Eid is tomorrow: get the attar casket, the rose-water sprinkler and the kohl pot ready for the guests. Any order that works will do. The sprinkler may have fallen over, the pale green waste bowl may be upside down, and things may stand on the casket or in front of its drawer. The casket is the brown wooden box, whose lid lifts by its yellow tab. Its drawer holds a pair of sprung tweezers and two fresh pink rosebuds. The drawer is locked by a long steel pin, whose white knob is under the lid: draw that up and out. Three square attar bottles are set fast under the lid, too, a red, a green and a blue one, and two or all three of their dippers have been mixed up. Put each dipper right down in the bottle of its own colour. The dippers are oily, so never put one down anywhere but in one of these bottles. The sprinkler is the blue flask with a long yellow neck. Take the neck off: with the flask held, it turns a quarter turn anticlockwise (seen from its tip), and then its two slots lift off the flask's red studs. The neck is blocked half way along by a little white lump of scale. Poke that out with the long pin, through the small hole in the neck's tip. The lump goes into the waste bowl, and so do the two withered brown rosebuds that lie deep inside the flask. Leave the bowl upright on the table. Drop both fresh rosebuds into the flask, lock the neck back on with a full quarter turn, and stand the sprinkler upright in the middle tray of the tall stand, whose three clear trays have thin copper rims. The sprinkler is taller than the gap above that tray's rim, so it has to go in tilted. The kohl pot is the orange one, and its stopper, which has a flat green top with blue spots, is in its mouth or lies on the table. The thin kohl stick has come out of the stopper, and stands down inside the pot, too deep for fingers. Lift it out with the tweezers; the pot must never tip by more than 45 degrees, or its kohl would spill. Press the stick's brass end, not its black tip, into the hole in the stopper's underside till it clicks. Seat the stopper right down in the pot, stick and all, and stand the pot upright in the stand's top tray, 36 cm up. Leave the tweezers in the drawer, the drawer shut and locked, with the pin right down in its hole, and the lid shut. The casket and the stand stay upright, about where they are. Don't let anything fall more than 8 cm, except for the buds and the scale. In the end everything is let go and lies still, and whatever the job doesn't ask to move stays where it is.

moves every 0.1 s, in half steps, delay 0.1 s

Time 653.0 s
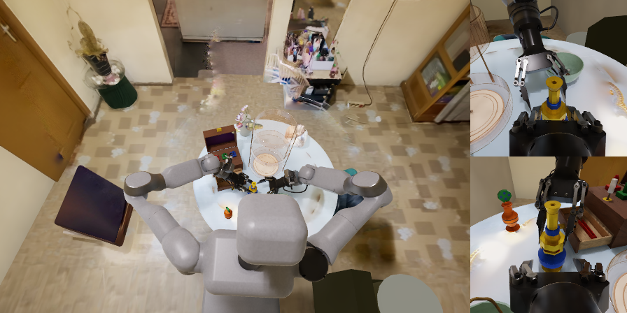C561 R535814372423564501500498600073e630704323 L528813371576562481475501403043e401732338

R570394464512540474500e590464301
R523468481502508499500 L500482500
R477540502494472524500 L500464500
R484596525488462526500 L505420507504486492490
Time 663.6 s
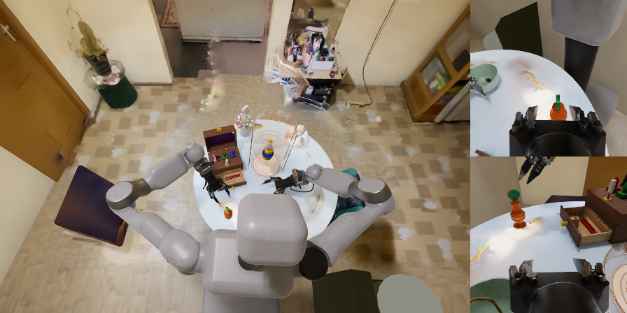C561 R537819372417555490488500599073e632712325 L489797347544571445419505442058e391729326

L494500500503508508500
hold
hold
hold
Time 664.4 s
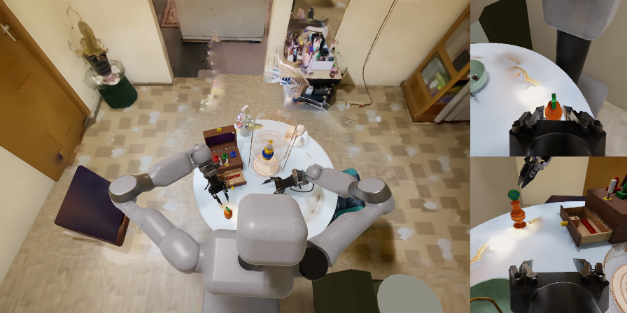C561 R537819372417555490488500599073e632712325 L490801343538575445417501444028e393723330

L510520479e504472505
L502510489
L505506492
L505508492
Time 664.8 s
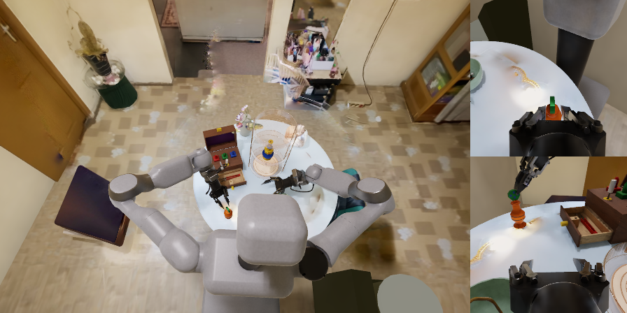C561 R537819372417555490488500599073e632712325 L491804341538574445418501443027e394720331

L507512489e506482506
L507514489e507478508
L505510490
L504508492
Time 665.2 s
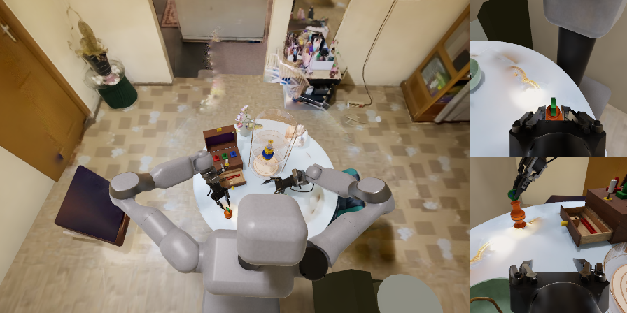C561 R537819372417555490488500599073e632712325 L492807339538574445418501443027e394718332

L502504495
hold
hold
hold
L501500497500500500473
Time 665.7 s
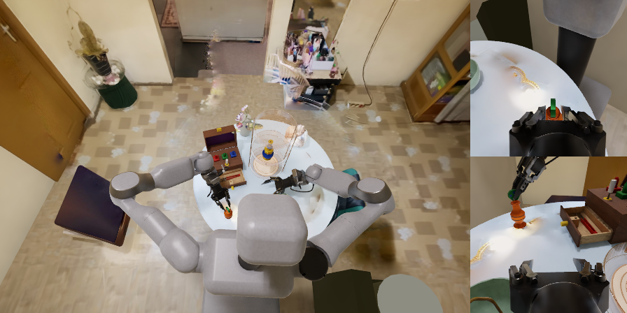C561 R537819372417555490488500599073e632712325 L493807339538574445418501443027e395718332

L500500500500500500473
L500500500500500500483
L500500500500500500492
L500500500500500500492
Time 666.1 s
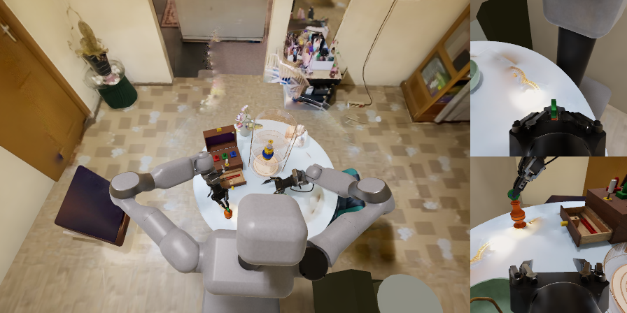C561 R537819372417555490488500599073e632712325 L493807338538574445418501443009e394718331

L500500500500500500492
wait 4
L499474503500496500492
L498446505500494500492
L496446525502472499492
L496462542504452499492
L490478544502444499492
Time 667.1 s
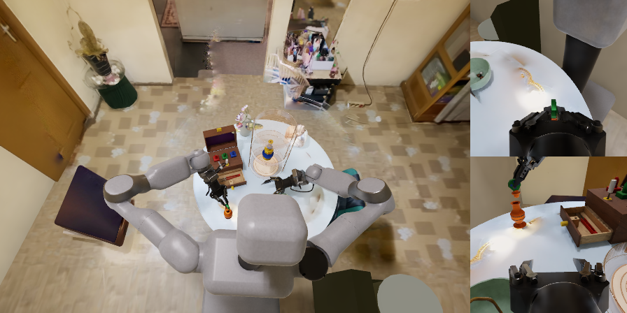C561 R537819372417555490488500599073e632712325 L492799343548575454430500428009e389716324

L492484541499444498492
L492522541499444498492
L489556540500444500492
L488586532498446501492
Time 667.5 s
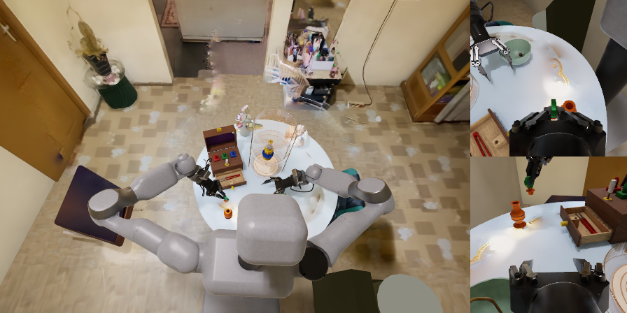C561 R537819372417555490488500599073e632712325 L490803353563575478466502406009e382718311

L488600532498446501492
L490594521497460499492
L494580506496474499492
L498552505498486501492
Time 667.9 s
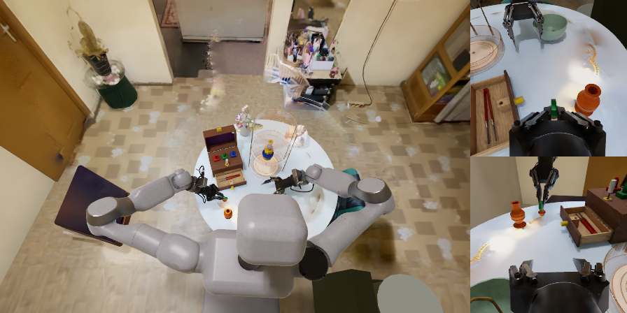C561 R537819372417555490488500599073e632712325 L488821359567575498495502400009e379722306

L499532498e501518502
L500514500e500514500
L499502503
L496502501
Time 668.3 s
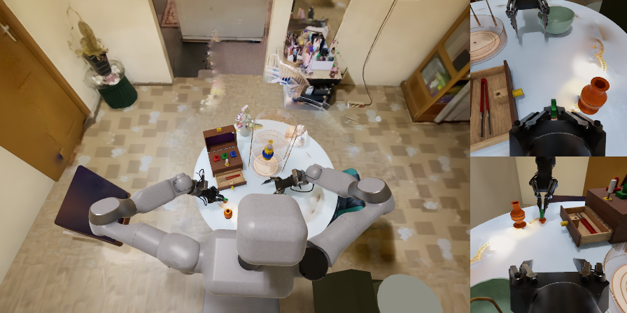C561 R537819372417555490488500599073e632712325 L489825359567575499497501400009e380725307

L496502501
L496502501
L496502501
L496502501
L498502501
hold
R463466492517508494460 L498502501500500500520
R427434486534518488460 L498502501500500500520
R395412481538514482460 L501500502500500500517
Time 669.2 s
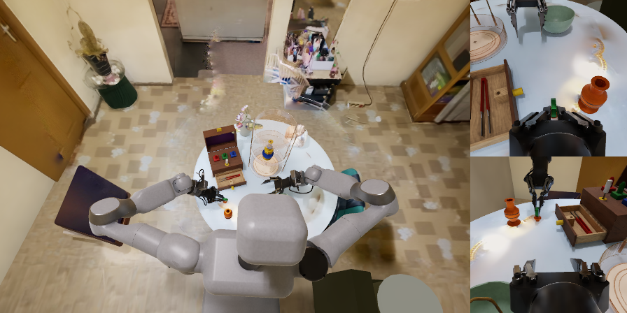C561 R532814374421561504496488599044e632707323 L488825359566575499497501400023e379725306

R393422488533510473478 L504498499499500498505
R398444513529500464489 L500450500
R406466528522494456500 L498404501
R414508550517488453500 L482444509
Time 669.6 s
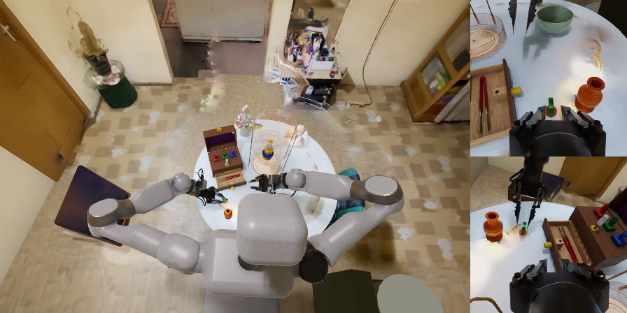C561 R514804377440577522495469595022e622694327 L487817358566575498497499400027e379724304

R416534562515484452500 L464510507
R425558574510484452500 L468530499
R421560576509482454500 L487512500
R455536551508492474500
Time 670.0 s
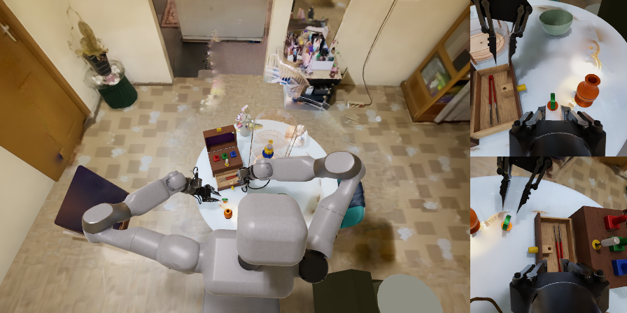C561 R498814389467592522471468590022e595688345 L482819359566575499497501400027e377723300

R483508523504498494500
R505502507
hold
hold
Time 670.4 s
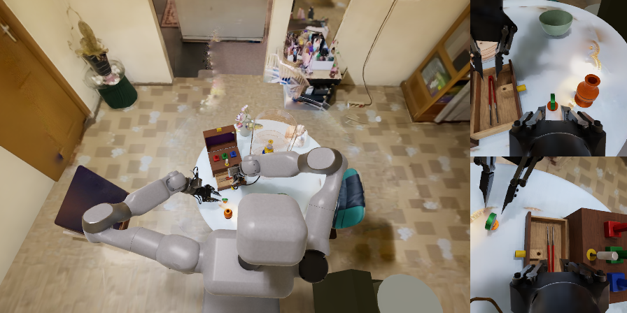C561 R495815392469592523470467590022e584688350 L482819359567575499497501400027e377723300

hold
R499516503499504498500
R496530506499508498500
R491536505499506498500
R491530505
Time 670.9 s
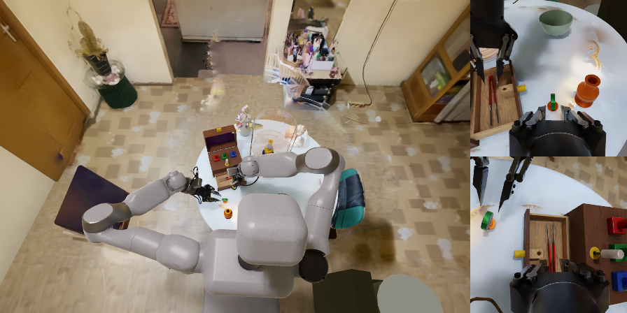C561 R495820393471593524473468591022e582691351 L482819359567575499497501400027e377723300

R491522505
R495514504
R495510504
R495512504
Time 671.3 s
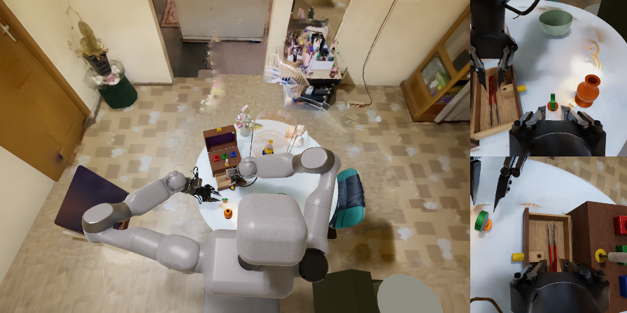C561 R494823394472593524473468591022e580694353 L482819359567575499497501400027e377723300

R495514504
R494514502
R493514505
R494510502
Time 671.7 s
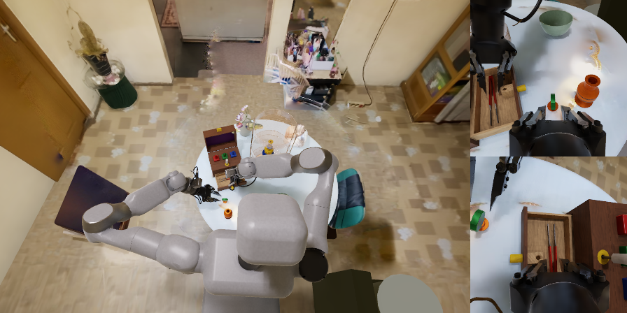C561 R493826395472593524473468591022e579696354 L482819359567575499497501400027e377723300

R497506499e505512502
R499504498e507510502
R499502496
R499502496
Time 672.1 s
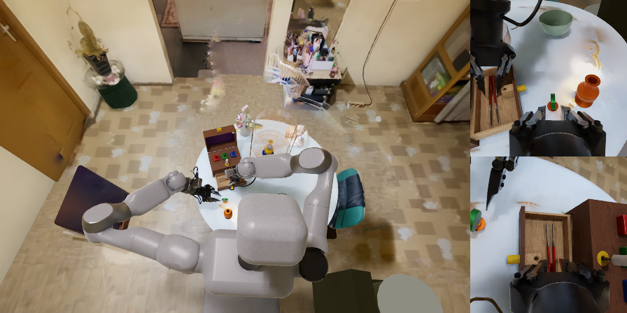C561 R493826395472593525473467591021e579697354 L482819359567575499497501400027e377723300

R501502496
R499502496
R499502496
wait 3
R499500498500502500489
R499500498500502500490
R499500498500500500493
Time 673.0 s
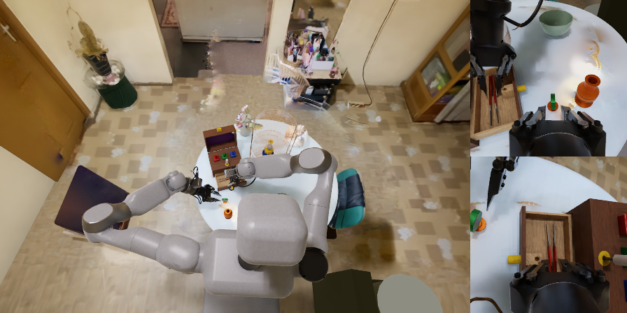C561 R493827394472593524473468591013e579698354 L482819359567575499497501400027e377723300

hold
R499498504
R499498504
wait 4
R504468499 L498476484498520488513
R507436495 L497452467493540475513
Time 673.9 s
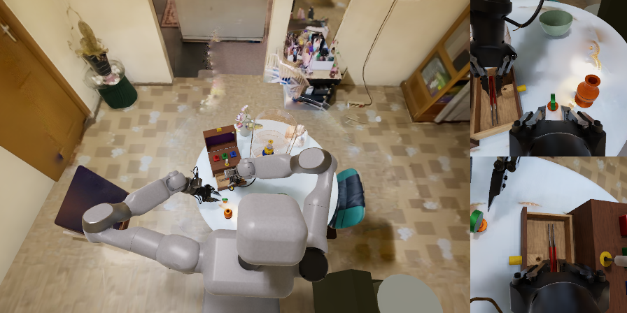C561 R493825394472593524473469591013e581695353 L483816356569572493490500401031e378723301

R502396489512490504500 L489444474492544471509
R501376478522478507500 L487444475492544471500
R498370465530466506500 L489446474492544471500
R496372461536462506500 L490448472492542471500
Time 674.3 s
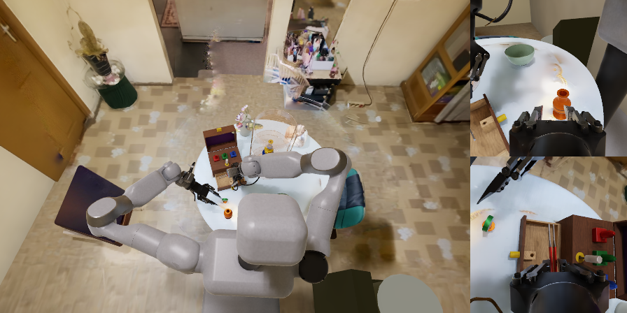C561 R494802392465588533463455581013e589681344 L481804348576553463457499410039e380723307

R496372455537460508500 L493472486495524485500
R499376456536460506500 L497498503
R500374460538460505500e556434409
R498374460537462508500
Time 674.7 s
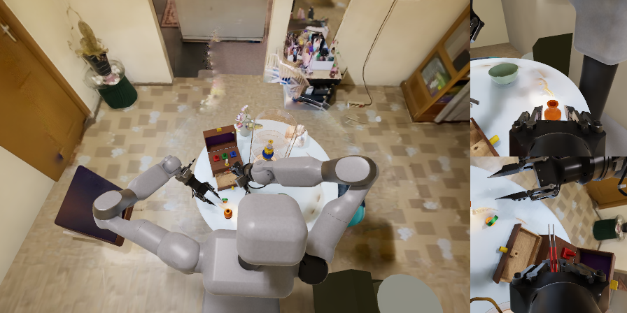C561 R492775384450575543445434551013e601668328 L481800347575547454447501415039e382724313

R501374461537462508500
R501374461539462507500
R499378462539462507500
R499382462537462508500
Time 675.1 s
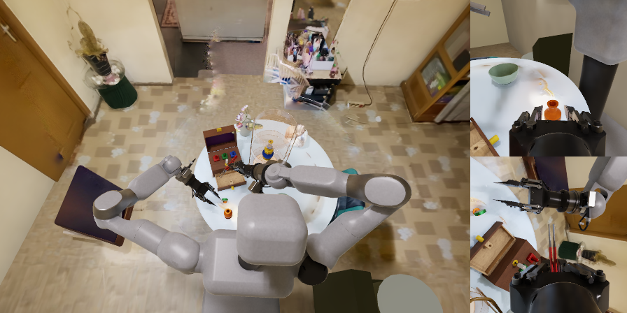C561 R492749376433559545440421514013e614662310 L481800347575547454447501415039e382724313

R500412464537462508500
R498442467539462509500 Le502486506
R499480462537462508500 Le503484508
R499496462537460508500
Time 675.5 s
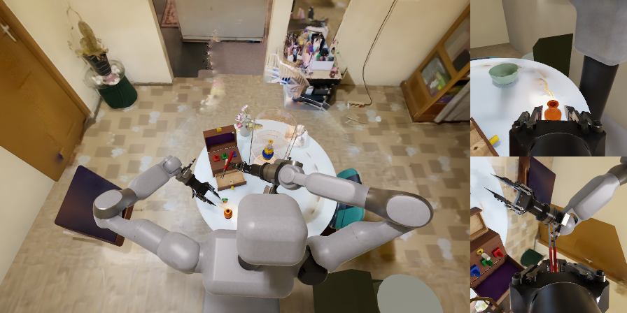C561 R491735369418542538446420472013e625667301 L481800347575547454447500415039e382723313

R501504461536460506500
R502504463535462509500
R500502466535462509500
R502502470535464509500
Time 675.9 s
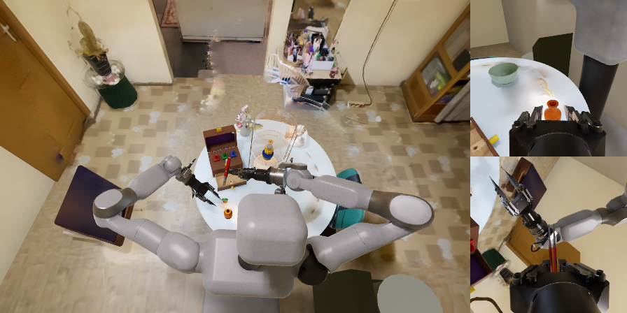C561 R491736360407530521464431437013e630675302 L481800347575547454447500415039e382723313

R501498472537464508500
R502500470537462508500
R502500470537462508500 Le502486506
R500502470539462507500 Le505484507
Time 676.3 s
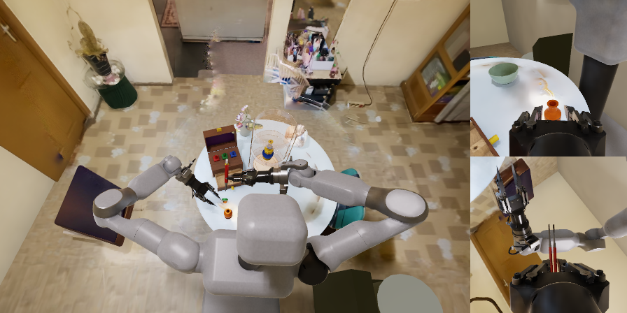C561 R491735353402521501489451414013e631679307 L481800347575547454448501415039e383722314

R497500469539462507500
R497500469537462508500
R499510468539460507500
R500522470539460507500
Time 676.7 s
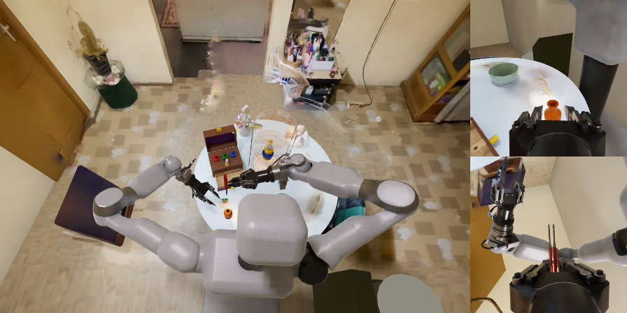C561 R490736345405519477518478404013e626681315 L481800347575547454447501415039e383721314

R499568479528472507500
R500612487518482504500
R500636489509488501500
R500632494506492500500e486582562
